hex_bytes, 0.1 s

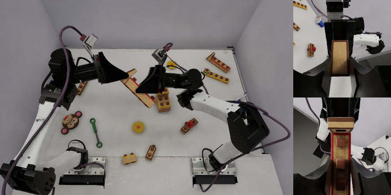R -23 594 367, -96 -25 -14, -29 81 51, 32. L -76 553 405, 93 7 36, 26 -82 -51, 31. Camera 965, 1 87 49, 100 -1 0

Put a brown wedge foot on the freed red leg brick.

8038037FC800800800FFF7FF80B7FF7F97FD805832
